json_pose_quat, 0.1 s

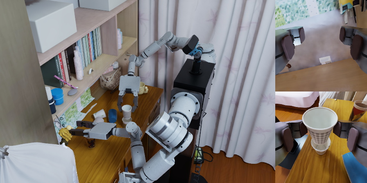R 465 -80 162, -24 80 -55, 96 27 -3, 66. L 697 252 202, 98 8 -15, -4 96 27, 101. Base. Camera -198 1271 1369, 32 -76 -56, -92 -39 0
{"right": {"position": [0.465, -0.080, 0.162], "rotation": [0.387, -0.537, -0.697, -0.275], "gripper": 0.066}, "left": {"position": [0.697, 0.252, 0.202], "rotation": [0.640, 0.075, 0.756, 0.117], "gripper": 0.101}, "base": [0.000, 0.000, 0.000]}

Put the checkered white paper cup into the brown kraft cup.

{"right": {"position": [0.468, -0.080, 0.161], "rotation": [0.385, -0.538, -0.697, -0.276], "gripper": 0.065}, "base": [0.000, 0.000, -0.001]}
